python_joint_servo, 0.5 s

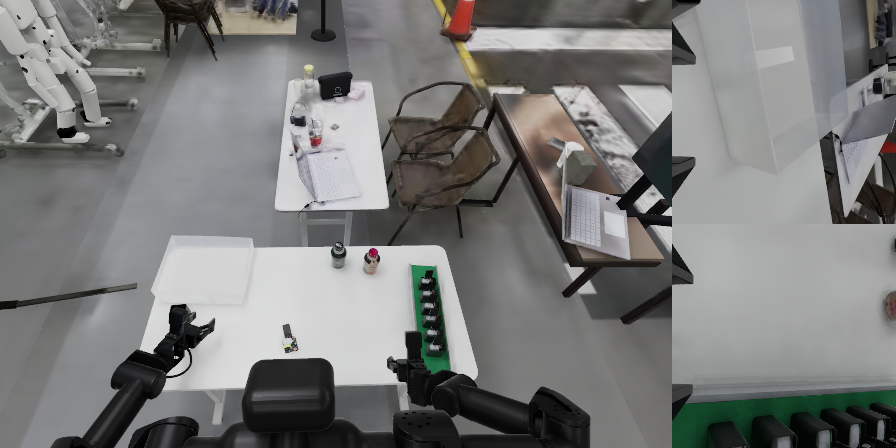R joints -41 -92 90 -136 -94 4 -44, 309 -323 112, 56 -2 -83, -1 -100 1, 72. L joints 13 55 -11 -100 48 14 -3, 478 357 92, 81 -28 -52, -32 -95 0, 69. Camera -62 -56 1307, 62 -4 -78, -3 -100 3
right.servo_j([-0.712, -1.606, 1.573, -2.375, -1.632, 0.067, -0.775])
right.gripper.move(0.072)
left.servo_j([0.223, 0.965, -0.200, -1.743, 0.846, 0.244, -0.045])
left.gripper.move(0.069)

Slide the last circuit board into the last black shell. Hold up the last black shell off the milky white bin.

right.servo_j([-0.761, -1.360, 1.533, -2.332, -1.721, 0.164, -0.959])
right.gripper.move(0.073)
left.servo_j([0.230, 0.953, -0.178, -1.724, 0.864, 0.246, -0.006])
left.gripper.move(0.070)
